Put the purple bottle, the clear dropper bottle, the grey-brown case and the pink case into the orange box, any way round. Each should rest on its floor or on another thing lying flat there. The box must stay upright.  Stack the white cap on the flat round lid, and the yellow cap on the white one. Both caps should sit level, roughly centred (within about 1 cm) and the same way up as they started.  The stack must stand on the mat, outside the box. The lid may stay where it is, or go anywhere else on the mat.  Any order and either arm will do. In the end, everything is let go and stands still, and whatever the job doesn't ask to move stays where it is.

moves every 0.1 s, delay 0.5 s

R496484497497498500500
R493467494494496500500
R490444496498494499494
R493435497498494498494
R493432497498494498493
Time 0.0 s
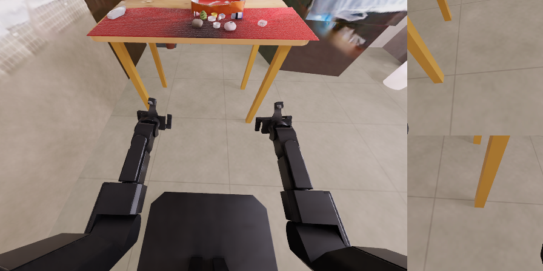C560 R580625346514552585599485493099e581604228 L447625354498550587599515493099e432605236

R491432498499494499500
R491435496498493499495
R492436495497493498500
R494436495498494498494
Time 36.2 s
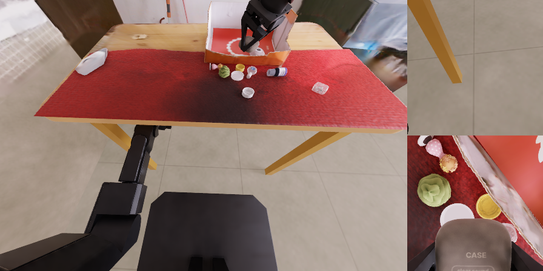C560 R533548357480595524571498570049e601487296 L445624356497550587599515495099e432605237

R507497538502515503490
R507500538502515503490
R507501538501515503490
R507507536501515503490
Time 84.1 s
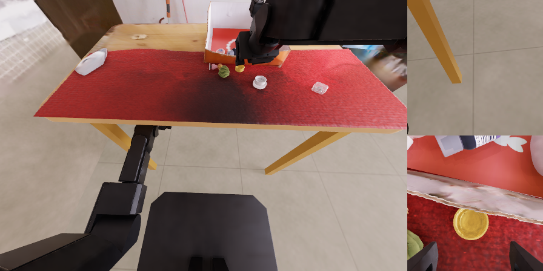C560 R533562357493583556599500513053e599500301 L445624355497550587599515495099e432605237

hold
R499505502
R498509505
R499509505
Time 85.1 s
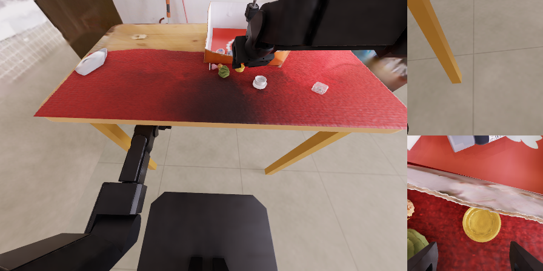C560 R531564358491583555599500515053e598502302 L445624355497550587599515495099e432605237

R505508506
R505507506
R505506505
R505505504
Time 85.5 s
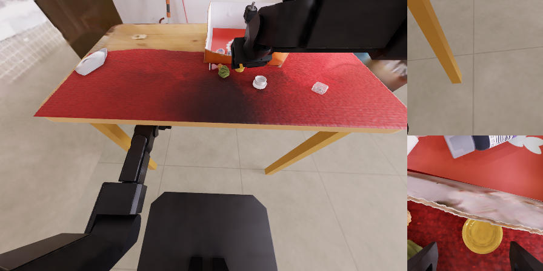C560 R531566359491582556599501515053e597503302 L445624355497550587599515495099e432605237

R504503504
R504503504
R505503503
R505503503
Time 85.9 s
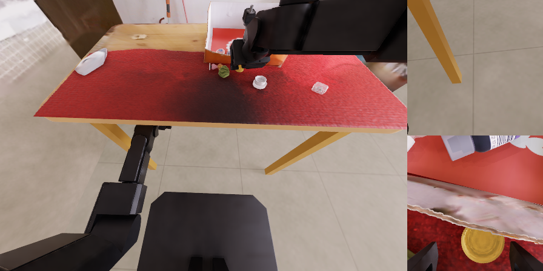C560 R531567361491582556599501515053e597505303 L445624355497550587599515495099e432605237

R504502502
R503501502
R502501501
hold
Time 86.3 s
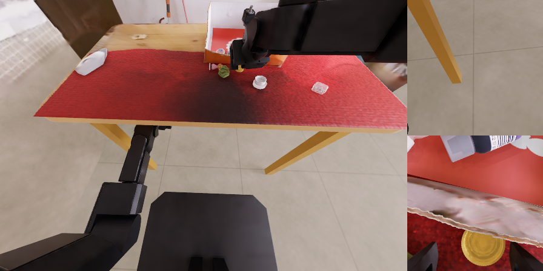C560 R531568361491582556599501515053e596505303 L445624355497550587599515495099e432605237

hold
hold
R501500500500500501465
R501500500500500501465
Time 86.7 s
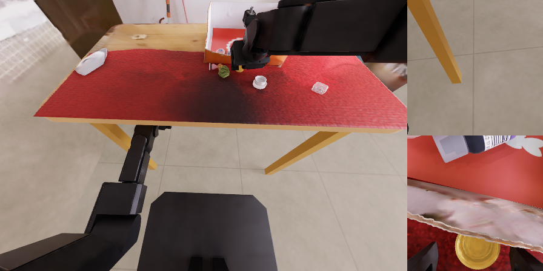C560 R532568361492583556599500514053e596505303 L445624355497550587599515495099e432605237

R501500500500501500479
R500500500500501500489
R500500500500500501489
R500500500500500501489
R500497498
R500493497
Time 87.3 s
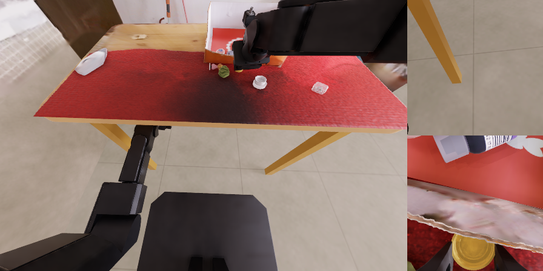C560 R531568361492583556599500514030e596505303 L445624355497550587599515495099e432605237

R499483494
R498475491
R499465488502495501490
R503461487502492501490
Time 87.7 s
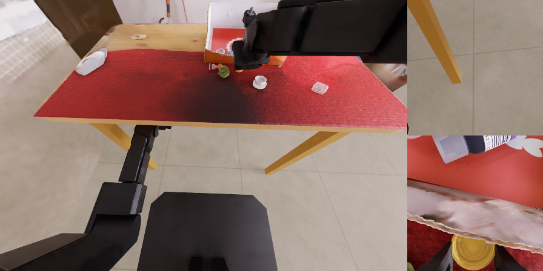C560 R531568362492582556599500514030e596505303 L445624355497550587599515495099e432605237

R516472483502490500490
R522485479502487500490
R528497474501486499490
R527497474501487499490
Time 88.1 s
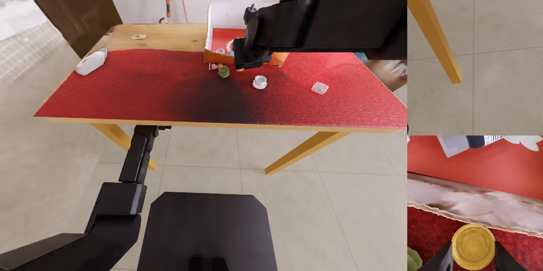C560 R531565359492583555599500514030e598503302 L445624355497550587599515495099e432605237

R516495483501493499490e524500481
R513496486501494500490e520502483
R509498484501491501490
R517502484501494500490
